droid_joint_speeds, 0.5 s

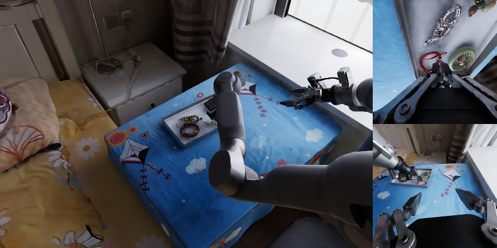R joints -85 38 20 138 59 -31 39, 416 -202 179, 81 15 -57, 18 -98 0, 88. L joints 14 -83 24 -64 -145 -34 -65, 602 -61 15, 27 -29 -92, 96 0 28, 5. Camera 48 581 904, 52 -41 -75, -62 -78 0

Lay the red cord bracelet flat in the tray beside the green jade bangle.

[0.00, 0.00, 0.00, 0.00, 0.00, 0.00, 0.00, 0.00, 0.00, 0.00, -0.01, 0.00, 0.01, 0.02, 0.00, 0.77]
